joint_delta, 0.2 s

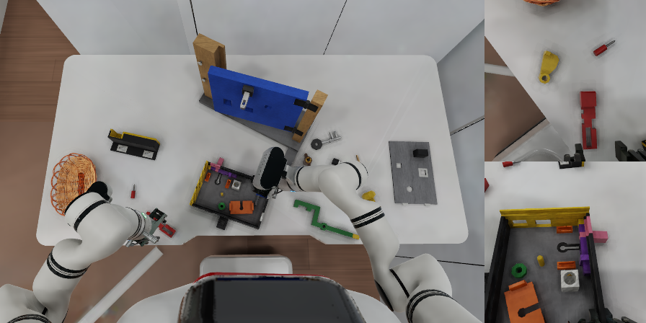R joints 20 125 -102 -78 -143 -69 128, 315 -32 24, 17 47 -87, 94 -34 -1, 8. L joints -9 -107 110 122 148 114 -275, 184 228 92, 1 -1 -100, 83 -56 1, 41. Camera 147 19 872, 25 -1 -97, -2 -100 1

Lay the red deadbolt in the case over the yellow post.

R500500500500500500500492 L501502499499499497502499
